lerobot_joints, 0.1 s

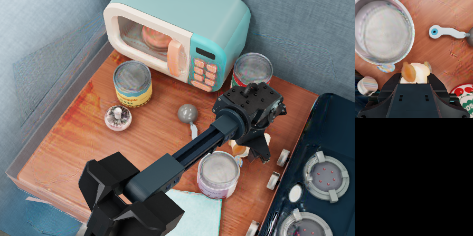R joints -11 35 -14 2 68 -157, 412 -80 26, -2 1 -100, 57 82 0, 38. Camera 65 -156 826, 37 23 -90, 53 -85 0
{"j1.pos": -11.4, "j2.pos": 35.2, "j3.pos": -13.8, "j4.pos": 1.8, "j5.pos": 67.9, "j6.pos": -157.0, "grip.pos": 77}

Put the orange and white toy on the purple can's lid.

{"j1.pos": -11.3, "j2.pos": 35.5, "j3.pos": -14.1, "j4.pos": 1.8, "j5.pos": 68.6, "j6.pos": -156.9, "grip.pos": 0}
